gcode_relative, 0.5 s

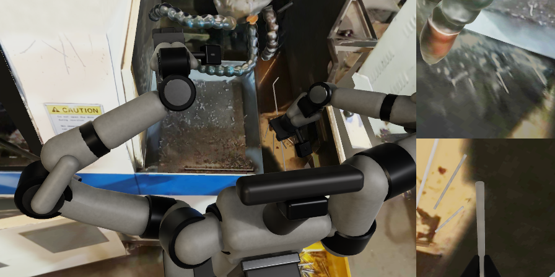R 337 -190 68, 15 3 -99, -31 95 -2, 2. L 394 156 372, 54 1 -84, -84 1 -54, 89. Camera -136 182 965, 47 -13 -87, -14 -99 7

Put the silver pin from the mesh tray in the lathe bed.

T1 G91 G1 X1.6 Y-12.1 Z-59.9 A-2.9 B2.3 C-1.3 S0.0
